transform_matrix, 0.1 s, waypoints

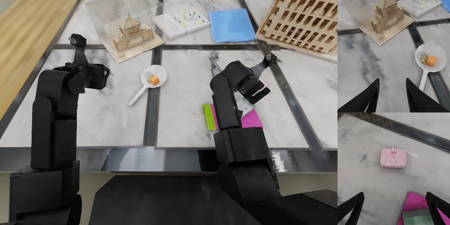R 591 -276 72, 34 -61 -71, -88 -47 -1, 95. L 591 255 153, 81 -14 -56, -17 -99 0, 41. Base. Camera 220 25 515, 50 1 -86, 1 -100 -1
right matrix: 0.334 -0.880 0.337 0.591 -0.631 -0.475 -0.614 -0.276 0.700 -0.007 -0.714 0.072; gripper: 0.095
left matrix: 0.556 -0.170 0.814 0.591 -0.093 -0.985 -0.142 0.255 0.826 0.003 -0.564 0.153; gripper: 0.041
base: 0.000 0.000 0.000

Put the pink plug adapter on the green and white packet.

right matrix: 0.335 -0.874 0.351 0.606 -0.626 -0.485 -0.610 -0.293 0.704 -0.016 -0.710 0.072; gripper: 0.099
left matrix: 0.559 -0.176 0.810 0.591 -0.098 -0.984 -0.147 0.254 0.823 0.003 -0.568 0.152; gripper: 0.042
